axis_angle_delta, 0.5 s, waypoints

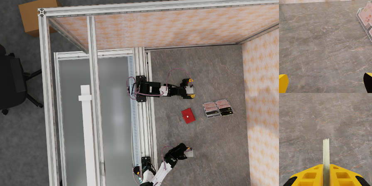R 302 -160 130, 74 -10 -66, 0 -99 15, 7. L 371 286 80, 89 9 -46, 8 -100 -6, 93. Camera -54 286 2000, 2 -1 -100, 100 -7 2

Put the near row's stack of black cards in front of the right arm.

right position: -1.0 -2.0 -6.6; rotation: -0.76 -0.15 -0.63 5.4; gripper: 0.0
left position: 0.2 -0.3 0.5
